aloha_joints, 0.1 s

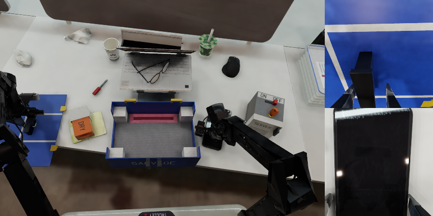R joints 14 98 57 -33 10 31, 341 -251 16, 29 -11 -95, -33 -95 1, 87. L joints 25 140 132 -90 -5 25, 392 496 43, -19 0 -98, -1 -100 0, 40. Camera 4 8 850, 49 -5 -87, -4 -100 4
[0.433, 2.450, 2.307, -1.574, -0.085, 0.430, 0.45, 0.242, 1.714, 0.993, -0.584, 0.168, 0.547, 1.00]

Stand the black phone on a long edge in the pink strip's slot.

[0.445, 2.362, 2.219, -1.515, -0.066, 0.455, 0.46, 0.241, 1.714, 0.992, -0.582, 0.167, 0.546, 1.00]
